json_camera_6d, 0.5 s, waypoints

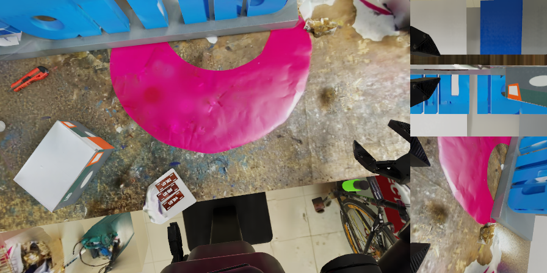R 444 -21 668, -37 -70 61, 86 -50 -4, 103. L -113 319 851, -20 -98 3, -6 -2 -100, 32. Camera 852, -6 -1 -100
{"right": {"position": [0.444, -0.021, 0.668], "rotation": [-0.339, -0.515, -0.787, 0.864, -0.501, -0.044], "gripper": 0.103}, "left": {"position": [-0.113, 0.319, 0.851], "rotation": [-0.978, 0.205, 0.051, -0.055, -0.016, -0.998], "gripper": 0.032}}

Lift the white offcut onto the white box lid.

{"right": {"position": [0.444, -0.021, 0.668], "rotation": [-0.339, -0.515, -0.787, 0.864, -0.501, -0.044], "gripper": 0.103}, "left": {"position": [-0.122, 0.279, 0.852], "rotation": [-0.977, 0.206, 0.052, -0.057, -0.016, -0.998], "gripper": 0.031}}
